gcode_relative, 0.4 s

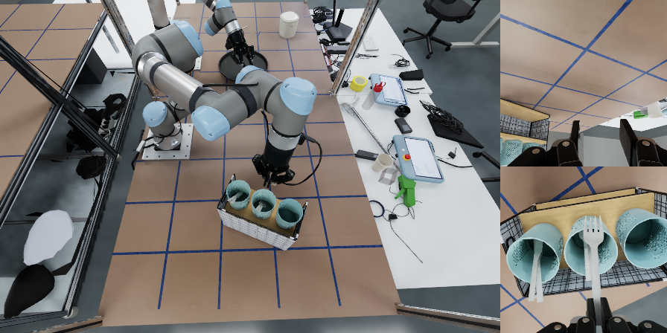R 494 -828 409, -15 -23 -96, 84 -54 0, 9. L 457 -80 268, 39 -63 -67, 85 52 0, 40. Camera 427 -1104 1022, 2 48 -88, 100 -4 0

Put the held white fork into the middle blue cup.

T1 G91 G1 X-6.4 Y-7.9 Z1.8 A-0.1 B0.1 C-0.8 S0.0
T2 G91 G1 X0.0 Y0.0 Z0.0 A0.0 B0.0 C0.0 S39.6
